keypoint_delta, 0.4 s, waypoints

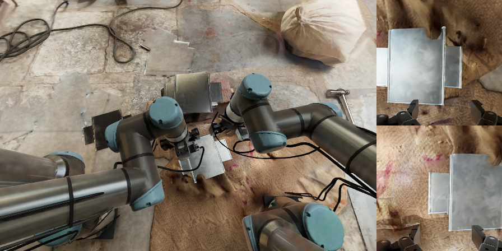R 138 666 241, -9 100 -4, -95 -10 -30, 78. L -26 662 189, 10 100 3, -95 10 -30, 77. Camera 780, -1 93 38, 100 1 0

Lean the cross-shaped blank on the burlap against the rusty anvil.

R509535461500500501500500500 L508536460497500498505499501
